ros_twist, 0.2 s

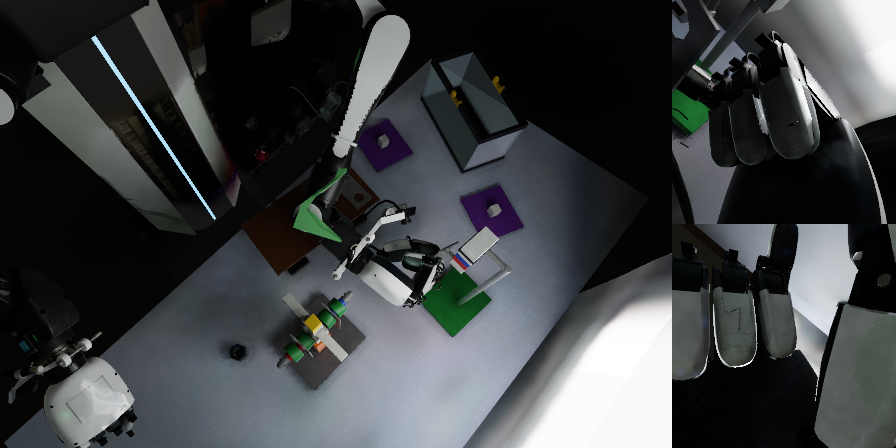R 326 -344 129, 0 10 -99, -100 4 1, 44, tips 39 102 69, 40 34 75, 23 74 8, 39 72 -5, 53 72 -17. L 492 230 122, 21 73 -65, 96 -29 -1, 1, tips 32 -87 67, 31 -58 69, 19 -74 9, 32 -73 -5, 47 -73 -20. Camera 541 -50 857, -27 23 -93, 65 76 0

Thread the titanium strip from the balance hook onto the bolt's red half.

right_twist: {linear: {x: 0.000, y: 0.000, z: 0.000}, angular: {x: 0.00, y: 0.00, z: 0.00}}
right_gripper: {position: 0.050}
right_thumb: {thumb_x: 0.000, thumb_y: 0.000, thumb_z: 0.000}
right_index: {index_x: 0.000, index_y: 0.000, index_z: 0.000}
right_middle: {middle_x: 0.000, middle_y: 0.000, middle_z: 0.000}
right_ring: {ring_x: 0.000, ring_y: 0.000, ring_z: 0.000}
right_little: {little_x: 0.000, little_y: 0.000, little_z: 0.000}
left_twist: {linear: {x: -0.024, y: -0.002, z: 0.008}, angular: {x: 0.00, y: 0.00, z: 0.00}}
left_gripper: {position: 0.000}
left_thumb: {thumb_x: 0.000, thumb_y: 0.000, thumb_z: 0.000}
left_index: {index_x: 0.000, index_y: 0.000, index_z: 0.000}
left_middle: {middle_x: 0.000, middle_y: 0.000, middle_z: 0.000}
left_ring: {ring_x: 0.000, ring_y: 0.000, ring_z: 0.000}
left_little: {little_x: 0.000, little_y: 0.000, little_z: 0.000}
